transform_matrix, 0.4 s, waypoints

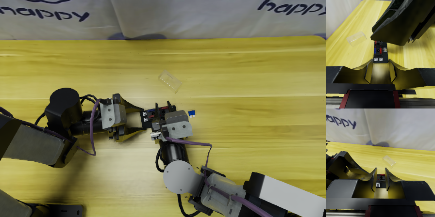R 281 21 72, 97 24 -4, 23 -97 -3, 25. L 256 80 18, 19 -95 -24, -98 -20 0, 50. Camera 143 11 629, 23 2 -97, 3 -100 -1
right matrix: 0.044 0.235 0.971 0.281 -0.022 -0.972 0.236 0.021 0.999 -0.032 -0.037 0.072; gripper: 0.025
left matrix: 0.048 -0.980 0.192 0.256 -0.232 -0.198 -0.952 0.080 0.972 0.001 -0.237 0.018; gripper: 0.050

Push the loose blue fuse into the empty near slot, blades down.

right matrix: 0.196 0.346 0.917 0.326 0.088 -0.938 0.335 0.039 0.977 0.015 -0.215 0.107; gripper: 0.033
left matrix: 0.054 -0.975 0.217 0.259 -0.241 -0.223 -0.945 0.083 0.969 -0.001 -0.247 0.016; gripper: 0.035
